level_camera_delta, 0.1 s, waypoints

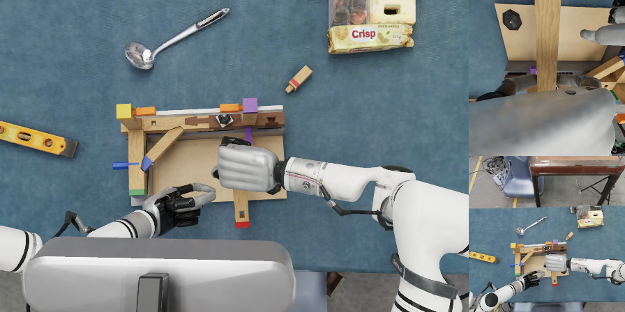R 8 953 137, -8 95 29, -99 -6 -9, 26, tips 4 98 118, -9 122 146, -17 78 93, -35 75 87, -51 83 81. L -45 971 76, 92 -4 38, -10 94 33, 36, tips -1 88 123, 19 121 151, 18 81 75, 34 84 74, 51 87 68. Camera 1136, 0 99 15, 100 0 0

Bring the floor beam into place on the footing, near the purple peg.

R497499499501501501474t500499501m500500500r500500500l500500500 L502502499498498499506t500500499i500499500m500500500r500500500l500500500
